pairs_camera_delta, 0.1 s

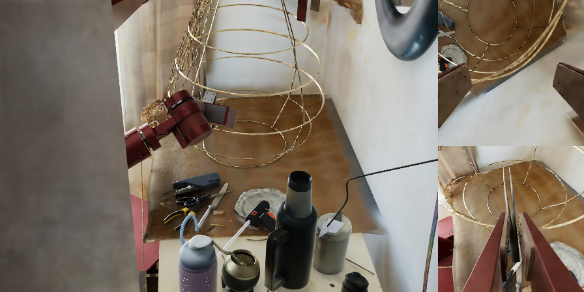R -12 -69 1616, 26 8 96, 95 18 -27, 8. L 232 -351 1707, -2 83 56, 52 -47 72, 74. Camera 1084, 0 -82 -57

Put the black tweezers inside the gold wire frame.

R: position x=+6 y=-6 z=+11 rotation rx=+1.1 ry=+0.5 rz=+0.1 grip=-8 | L: position x=+0 y=+0 z=+0
